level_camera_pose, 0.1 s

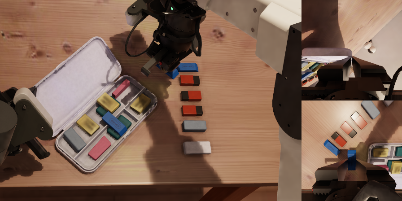R 129 642 415, 2 100 1, -65 2 -76, 18. L -114 622 327, 23 46 86, -60 -63 49, 2. Camera 696, 13 88 46, 99 -15 0
R532660354502600501435502424018 L471656332523546586440437549002

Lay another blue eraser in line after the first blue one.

R535661359501600501452501412005 L471656332523545586440437549000
